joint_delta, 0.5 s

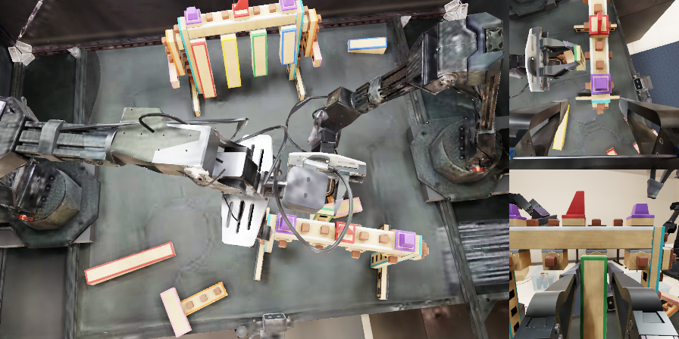R joints -15 24 39 96 103 26, -121 -110 201, -94 25 25, 26 97 0, 31. L joints -14 13 -25 -1 79 1, -136 -8 313, -12 -41 -91, -96 29 0, 63. Camera -273 25 910, 32 -2 -95, -11 -99 -1

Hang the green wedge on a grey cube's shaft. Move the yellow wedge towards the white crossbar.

R500500500500500500469 L484556494515401469501
